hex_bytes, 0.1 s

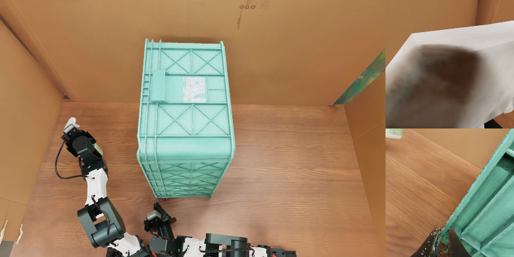R -175 1073 168, -37 19 91, 84 -35 41, 3. L -530 931 441, -71 21 68, 69 0 72, 40. Camera 1178, -2 90 44, 100 2 0

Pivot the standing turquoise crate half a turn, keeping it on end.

800800800800800800FA58268817907197F17F6FFF
